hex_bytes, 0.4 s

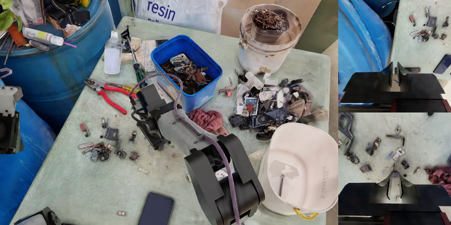R -33 792 333, -20 95 26, 80 0 59, 20. L -389 635 259, 5 91 41, 99 0 -11, 13. Camera 815, 0 87 49, 100 0 0

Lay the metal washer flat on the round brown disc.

7FB8018078008027F7993800800800800800800D9F
